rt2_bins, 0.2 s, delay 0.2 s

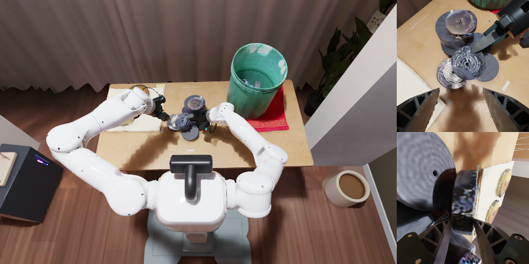R 516 32 88, 29 73 -62, -1 65 76, 27. L 471 154 201, 30 -36 -88, -77 -64 0, 58. Camera -191 -34 1238, 47 1 -88, 0 -100 -2

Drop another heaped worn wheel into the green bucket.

0 124 113 162 130 125 118 255 128 128 128 128 128 128 71
